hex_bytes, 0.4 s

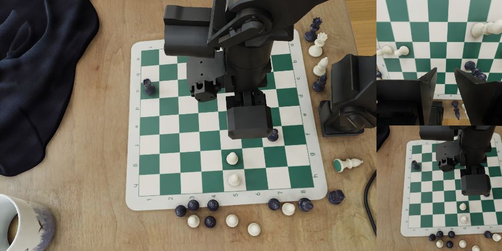R 43 495 231, 0 100 0, -3 0 100, 29. Camera 563, -10 93 35, 99 10 0

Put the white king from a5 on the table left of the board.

92EC568428037F87FBA97
